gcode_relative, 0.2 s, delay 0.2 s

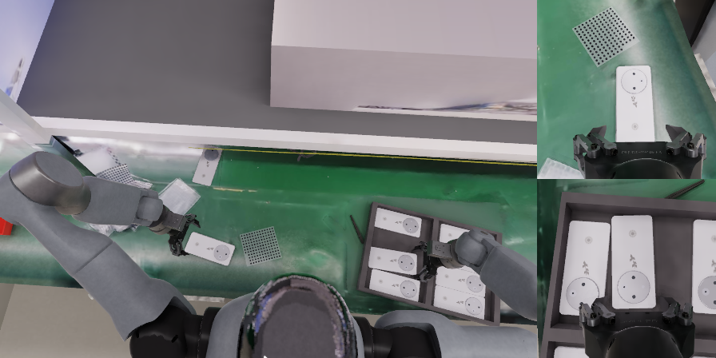R 256 -438 20, 3 22 -98, 99 -12 0, 81. L 278 291 59, -7 -31 -95, -97 26 -1, 93. Camera 15 35 1279, 38 2 -92, 6 -100 1

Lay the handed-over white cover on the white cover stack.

T1 G91 G1 X0.5 Y-0.3 Z-0.1 A0.0 B0.0 C0.0 S80.9
T2 G91 G1 X0.0 Y0.0 Z0.0 A0.0 B0.0 C0.0 S94.3
